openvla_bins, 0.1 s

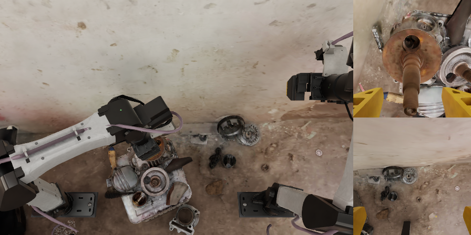R 352 -75 655, 2 -9 100, 100 0 -2, 94. L -94 73 775, 8 28 96, 49 82 -28, 56. Camera 893, -2 -35 -94

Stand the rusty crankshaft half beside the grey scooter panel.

128 128 128 128 128 128 255 130 129 133 128 128 128 150
